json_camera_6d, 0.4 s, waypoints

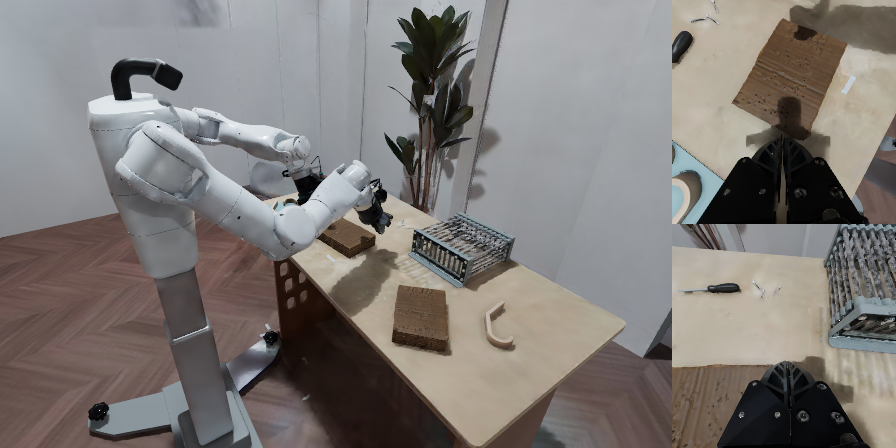R 146 27 1230, 41 58 71, 64 37 -67, 0. L -66 -28 1327, 31 89 34, -39 44 -81, 0. Camera 688, 0 -87 -49
{"right": {"position": [0.146, 0.027, 1.230], "rotation": [0.650, -0.728, 0.219, 0.643, 0.372, -0.669], "gripper": 0.000}, "left": {"position": [-0.066, -0.028, 1.327], "rotation": [0.865, -0.123, -0.486, -0.391, 0.443, -0.807], "gripper": 0.000}}

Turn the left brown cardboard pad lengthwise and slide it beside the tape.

{"right": {"position": [0.139, 0.055, 1.250], "rotation": [0.649, -0.728, 0.221, 0.642, 0.369, -0.672], "gripper": 0.000}, "left": {"position": [-0.069, 0.006, 1.342], "rotation": [0.864, -0.126, -0.487, -0.389, 0.447, -0.806], "gripper": 0.000}}
